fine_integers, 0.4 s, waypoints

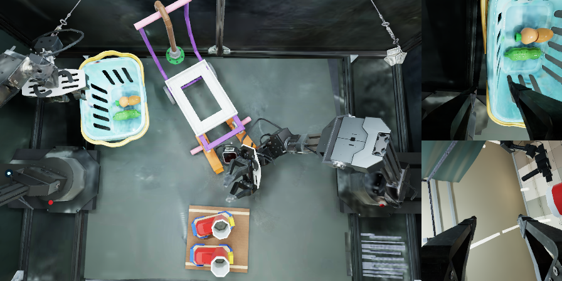R -26 -29 168, -59 68 44, -71 -18 -68, 49. L 221 390 173, 1 -1 -100, 16 -99 1, 37. Camera 3 7 866, 15 2 -99, 1 -100 -1
-2605,-2927,16814,-12081,-48,12646,4919,22137,38997,17277,31229,2470,113,3663

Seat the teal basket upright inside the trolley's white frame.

-2608,-2918,16831,-12079,-58,12642,4998,22065,38903,12212,31235,2463,18,3618
